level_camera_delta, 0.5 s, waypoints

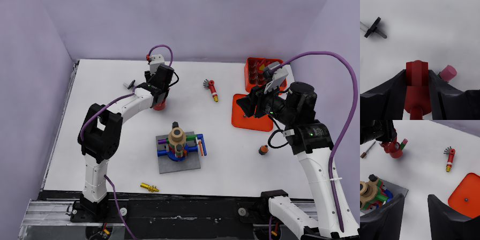R 206 627 451, -53 32 78, 84 14 52, 31. L -101 837 673, -20 52 83, 97 1 23, 26. Camera 965, 0 86 51, 100 0 0

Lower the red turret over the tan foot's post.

R500500500500500501501 L498477496503500499474
